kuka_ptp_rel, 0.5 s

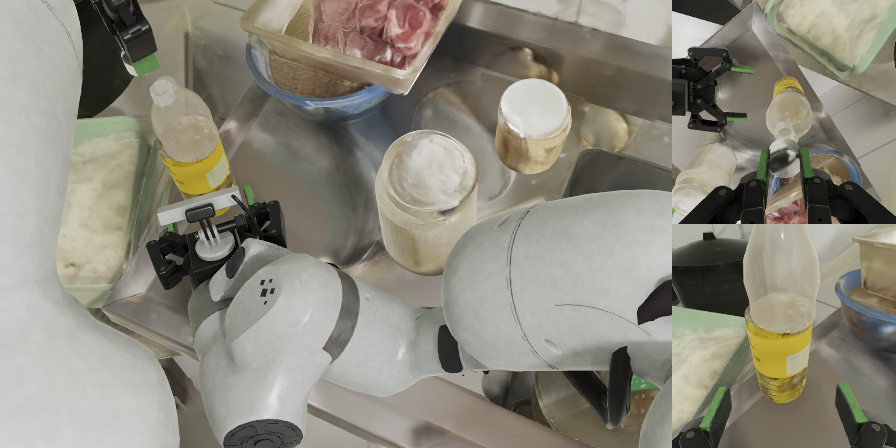R joints 43 63 39 -83 -144 129 129, 344 412 101, 71 63 -31, 67 -75 0, 91. L joints 63 -42 -45 -143 -30 108 -107, 384 460 305, 0 0 -100, 57 82 0, 30. Camera -13 -6 891, 42 29 -86, 41 -91 -11

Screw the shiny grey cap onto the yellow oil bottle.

R: PTP_REL {A1 1.20, A2 3.78, A3 -0.56, A4 7.14, A5 0.11, A6 2.76, A7 -2.32}
R: GRIP(90.8)
L: PTP_REL {A1 0.10, A2 -0.20, A3 -0.03, A4 -0.07, A5 0.07, A6 -0.06, A7 -0.10}
L: GRIP(8.7)
